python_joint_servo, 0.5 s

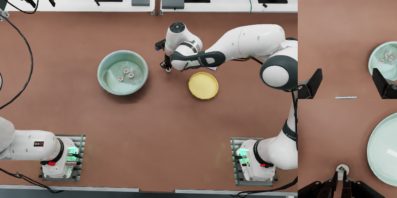R joints 19 42 25 -96 -23 134 24, 506 -76 47, 0 1 -100, 51 -86 -1, 16. L joints 2 8 0 -88 -3 97 0, 612 523 417, 3 -5 -100, 1 -100 5, 89. Camera -55 37 1038, 33 1 -94, 1 -100 -1
right.servo_j([0.339, 0.741, 0.440, -1.676, -0.402, 2.334, 0.425])
right.gripper.move(0.016)
left.servo_j([0.030, 0.138, 0.004, -1.541, -0.050, 1.697, 0.006])
left.gripper.move(0.089)

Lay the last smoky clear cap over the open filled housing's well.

right.servo_j([0.330, 0.701, 0.441, -1.729, -0.392, 2.341, 0.454])
right.gripper.move(0.004)
